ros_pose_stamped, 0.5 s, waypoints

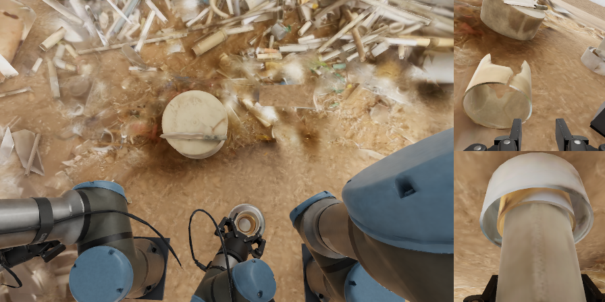R 134 -36 125, 64 -30 -71, 46 89 4, 75. L 93 511 107, 46 -79 -41, -73 -60 34, 36. Camera 82 7 906, 34 4 -94, 4 -100 -2
right_pose: {position: {x: 0.1343, y: -0.0361, z: 0.1248}, orientation: {x: 0.225, y: 0.896, z: -0.075, w: 0.376}}
right_gripper: {position: 0.0746}
left_pose: {position: {x: 0.0935, y: 0.5112, z: 0.1069}, orientation: {x: 0.795, y: -0.274, z: 0.410, w: 0.354}}
left_gripper: {position: 0.0365}

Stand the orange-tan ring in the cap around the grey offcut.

right_pose: {position: {x: 0.1359, y: -0.0370, z: 0.1038}, orientation: {x: 0.224, y: 0.896, z: -0.075, w: 0.377}}
right_gripper: {position: 0.0345}
left_pose: {position: {x: 0.0934, y: 0.5111, z: 0.1069}, orientation: {x: 0.795, y: -0.274, z: 0.410, w: 0.354}}
left_gripper: {position: 0.0359}
